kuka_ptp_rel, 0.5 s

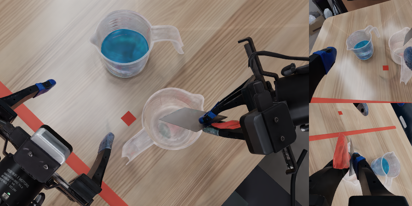R joints -65 55 26 124 3 25 23, 181 -145 214, 53 68 -51, 84 -35 40, 2. L joints -40 -28 55 75 -9 -43 -16, 305 -52 203, 14 -95 -29, -96 -5 -28, 90. Camera 136 -9 816, 17 -18 -97, -72 -69 0

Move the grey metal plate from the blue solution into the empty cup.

R: PTP_REL {A1 20.14, A2 -7.70, A3 -29.60, A4 -11.42, A5 -18.05, A6 -12.76, A7 -5.72}
R: GRIP(0.0)
